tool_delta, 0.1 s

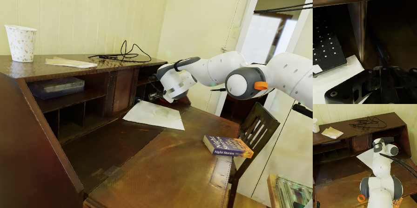R 25 395 1171, -60 63 49, 63 0 77, 0. Camera 410, 6 34 94, 98 -19 0

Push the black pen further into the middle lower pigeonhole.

R503506490500501500500
